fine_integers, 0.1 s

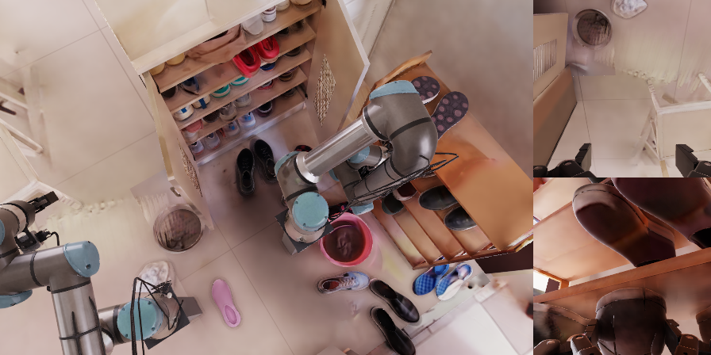R -41 -775 624, -43 -75 -50, 86 -50 0, 70. L 379 356 986, 47 -1 -88, 2 100 0, 87. Camera -148 -45 1979, 25 -16 -95, -53 -85 0
-4136,-77489,62383,20490,11782,-11755,6950,37934,35632,98588,326,26542,-27,8689

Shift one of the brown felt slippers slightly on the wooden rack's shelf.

-4136,-77488,62383,20468,11772,-11778,8724,37934,35631,98588,327,26542,-27,8701
